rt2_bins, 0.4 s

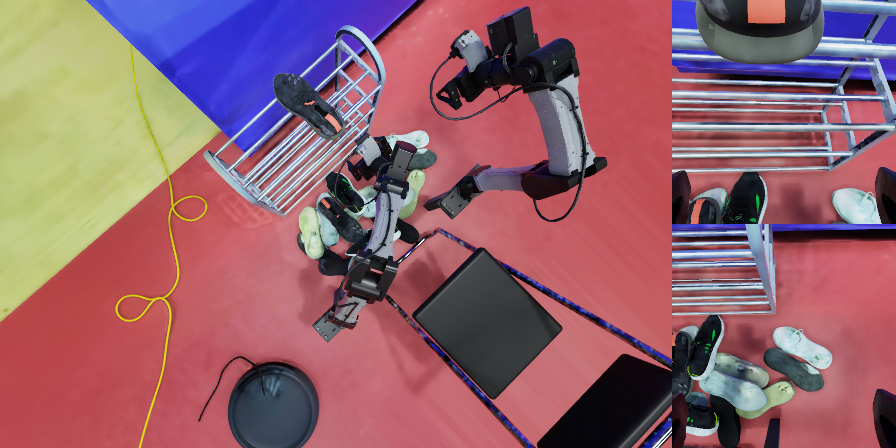R 276 -354 721, 48 0 -88, 0 -100 0, 98. L 347 -104 539, 81 -8 -58, -3 -99 11, 98. Camera 193 150 1432, 4 -4 -100, -70 -72 0

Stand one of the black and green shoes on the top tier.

0 128 128 128 128 128 128 0 103 148 7 113 174 119 0
